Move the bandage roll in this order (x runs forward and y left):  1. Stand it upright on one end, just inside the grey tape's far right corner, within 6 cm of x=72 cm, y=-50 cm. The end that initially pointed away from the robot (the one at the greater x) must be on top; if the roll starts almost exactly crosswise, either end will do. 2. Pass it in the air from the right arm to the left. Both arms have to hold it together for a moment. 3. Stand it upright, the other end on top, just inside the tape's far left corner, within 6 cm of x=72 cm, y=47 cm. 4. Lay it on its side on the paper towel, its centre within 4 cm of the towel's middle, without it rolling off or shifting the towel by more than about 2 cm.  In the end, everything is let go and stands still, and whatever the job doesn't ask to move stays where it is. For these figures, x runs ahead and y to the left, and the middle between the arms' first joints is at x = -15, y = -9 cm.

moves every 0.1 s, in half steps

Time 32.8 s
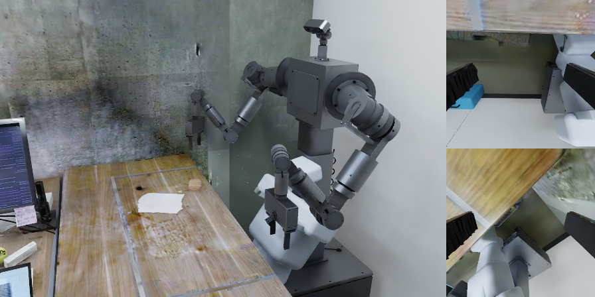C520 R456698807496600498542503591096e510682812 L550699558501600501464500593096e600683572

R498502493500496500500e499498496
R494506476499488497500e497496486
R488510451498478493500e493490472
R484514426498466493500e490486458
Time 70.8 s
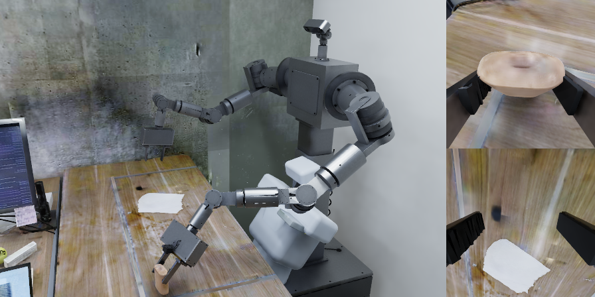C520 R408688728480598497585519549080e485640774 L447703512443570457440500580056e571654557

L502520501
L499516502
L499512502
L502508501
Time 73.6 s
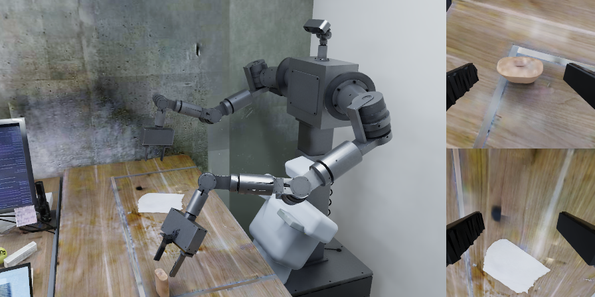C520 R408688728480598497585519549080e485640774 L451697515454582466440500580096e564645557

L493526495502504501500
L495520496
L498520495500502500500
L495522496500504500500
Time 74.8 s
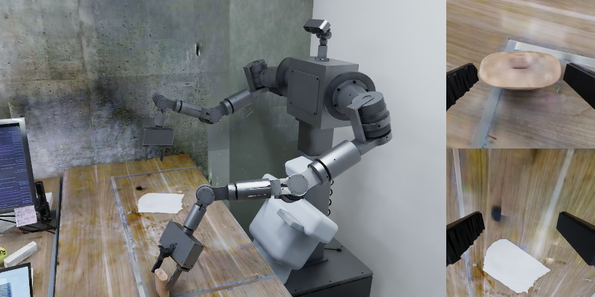C520 R408688728480598497585519549080e485640774 L448707513452582468444499583084e563645560

L500500500501502498460
L500498500500500500477
L500500500500500500488
L500502500500500500492
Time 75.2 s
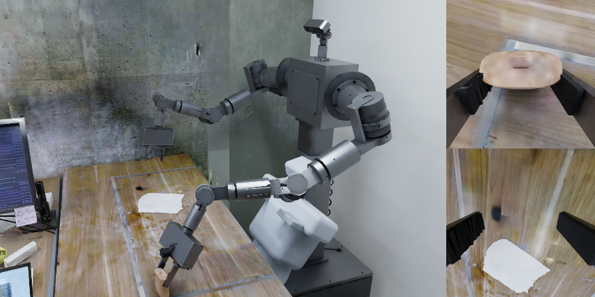C520 R408688728480598497585519549080e485640774 L448707513453582469444499583057e562644560

L500500500500500500492
L500498500500500500492
L500488500
L500476500
L500482500
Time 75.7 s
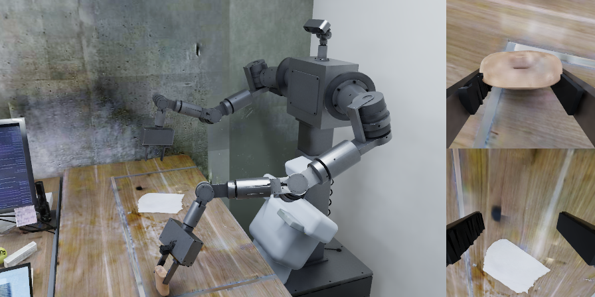C520 R408688728480598497585519549080e485640774 L448704513453582469444499583057e562644559

L498482499
L500476500
L500482500
L499494497
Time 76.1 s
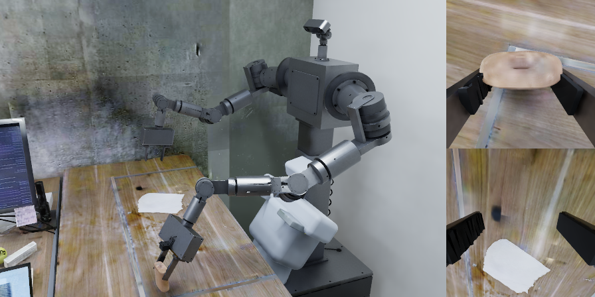C520 R408688728480598497585519549080e485640774 L448701513453582469444499583056e562643558

hold
hold
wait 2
L498500506501498503490e502504501
L490498516504496506490e499504508
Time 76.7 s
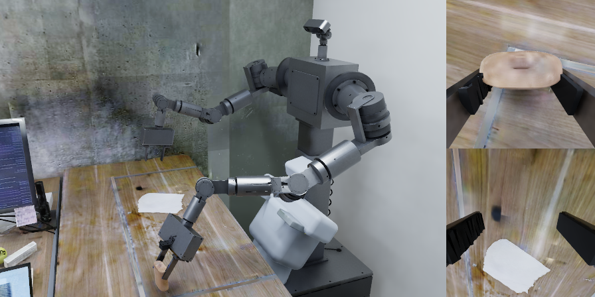C520 R408688728480598497585519549080e485640774 L448700513452582469444499583056e562643558

L482498527510492508490e492502516
L471496545517486512490e489502524
L462494558524482517490e486506531
L458494570527480518490e486508538
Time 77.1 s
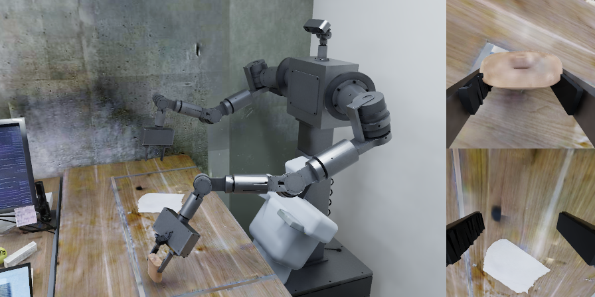C520 R408688728480598497585519549080e485640774 L442699522447581474437483575056e560644563

L455494582533478521490e486510544
L454496592537476522490e486514550
L453500604541472521490e485512558
L454502613546470519490e484510562
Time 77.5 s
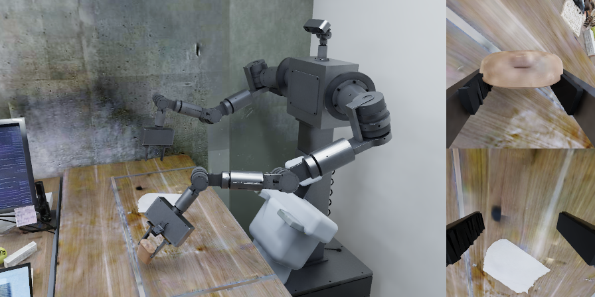C520 R408688728480598497585519549080e485640774 L430698545437576486428449548056e557647576

L458506621551470517490e484508567
L461508630554468515490e487508572
L466510639555468512490e490508575
L473516643559470509490e493506578
